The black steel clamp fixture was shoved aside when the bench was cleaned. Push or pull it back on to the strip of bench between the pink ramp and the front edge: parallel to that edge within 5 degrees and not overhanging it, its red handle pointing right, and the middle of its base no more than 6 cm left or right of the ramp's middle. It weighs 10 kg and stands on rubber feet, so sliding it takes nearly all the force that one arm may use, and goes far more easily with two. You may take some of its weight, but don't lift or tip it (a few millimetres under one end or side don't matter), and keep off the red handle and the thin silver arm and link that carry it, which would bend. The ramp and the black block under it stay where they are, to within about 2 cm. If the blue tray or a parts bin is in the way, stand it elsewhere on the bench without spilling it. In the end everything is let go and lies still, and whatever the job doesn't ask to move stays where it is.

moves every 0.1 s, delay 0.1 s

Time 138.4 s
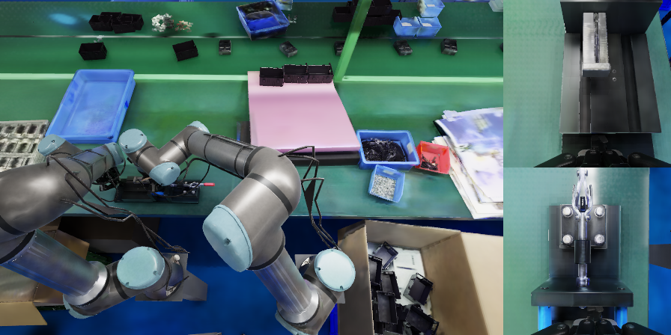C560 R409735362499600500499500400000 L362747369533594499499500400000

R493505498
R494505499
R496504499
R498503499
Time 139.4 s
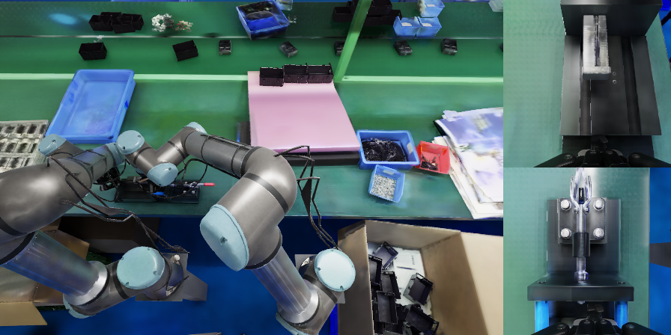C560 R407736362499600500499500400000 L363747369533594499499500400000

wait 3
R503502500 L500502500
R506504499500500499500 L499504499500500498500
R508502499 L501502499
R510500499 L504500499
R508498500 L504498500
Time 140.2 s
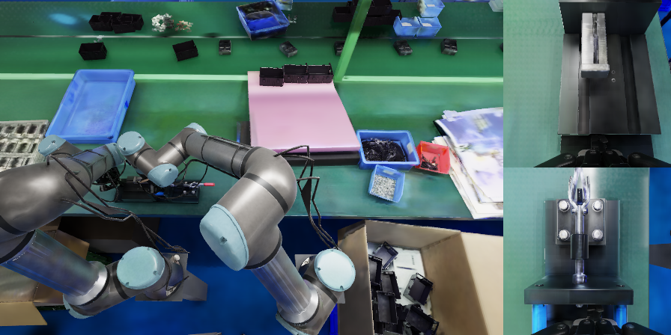C560 R407737361500600500499500400000 L363747368534594499499500400000

R506497501 L504498500
R504497501 L503498500
R502498501 L502499500
R502499501 L502499500
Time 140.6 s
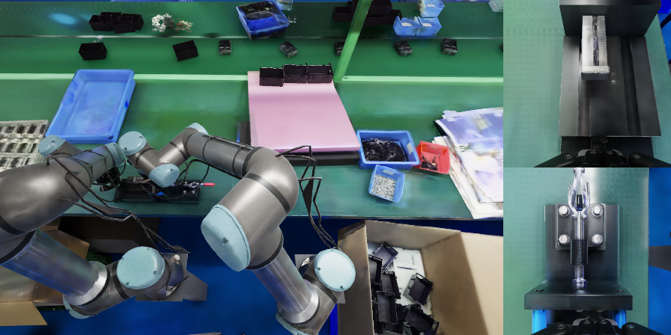C560 R409737361500600500499500400000 L363747368535594499499500400000

R502499501 L502499500
R502500501 L502500500
R502500501 L502500500
R502500501
R502501501
R502501501
R502501501
R502501501
R522492503 L521493502
R542482505 L540487504
R542483505 L540487504
R500500500 L500500500500500500500
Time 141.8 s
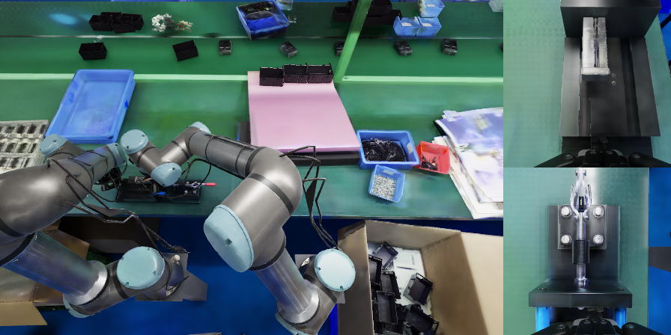C560 R410735362499600500499500400000 L365746369534594499499500400000

R500500500500500500500 L500500500
R495502499 L498502500
R496502499 L497502500
R495502499 L492503499
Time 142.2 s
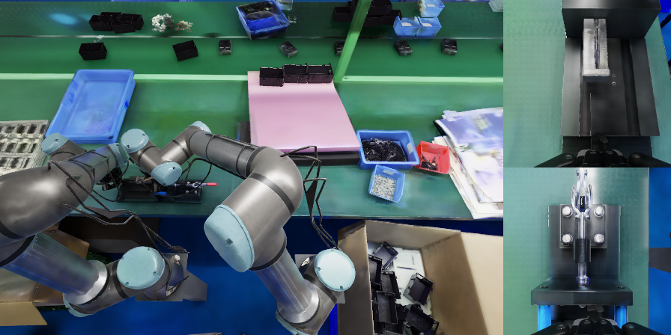C560 R411735362499600500499500400000 L366746369533594499499499400000

R496502499 L492503499
R496502499 L494502500
R497501499 L496501500
R497501499 L498501500
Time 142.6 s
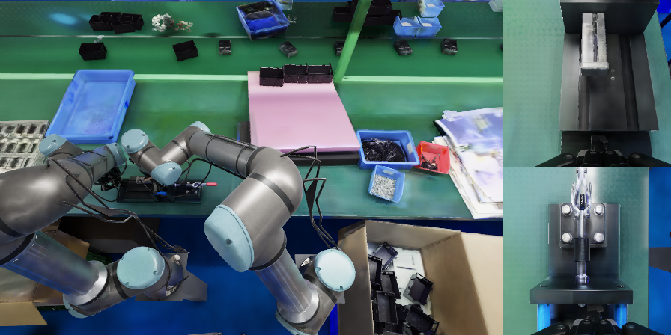C560 R410735362499600500499500400000 L364747369534594499499500400000

R497501499
R498501499
hold
hold
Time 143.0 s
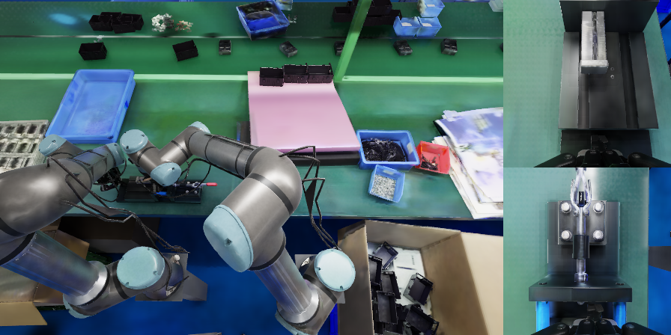C560 R410735362499600500499500400000 L364747368534594499499499400000

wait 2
R503504501 L503502501
R506509501500500499500 L506504502
R508507501 L508502502
R510505500 L510500501
R509502501 L508499500
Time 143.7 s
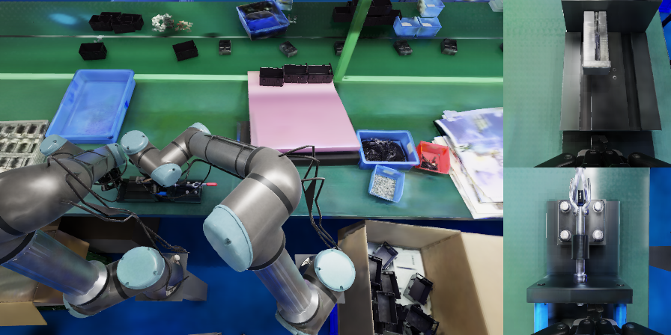C560 R410736362499600500499500400000 L364747369534594499499500400000

R506500501 L506498500
R504498501 L503498500
R503498501 L502499500
R503499501 L502499500
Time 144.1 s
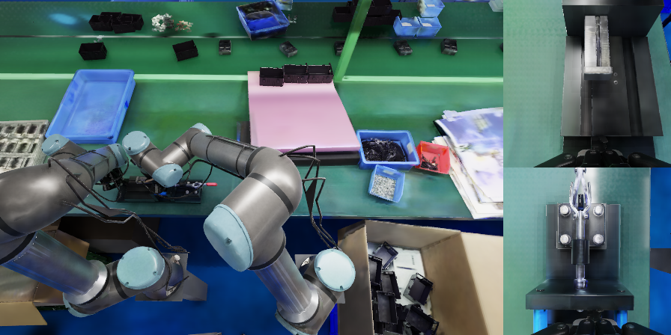C560 R411737362499600500499500400000 L366747369534594499499500400000

R503499501 L502500499
R503499501 L502500499
R503499501 L502500499
R503499501 L502500499
R503499501 L502500499
R503499501 L502500499
R503499501 L502500499
R503499501 L502500499
R523491502 L521493502
R543484504 L540486504
R500500500 L500500500
R500500500500500500500 L500500500
R493501499 L496502499
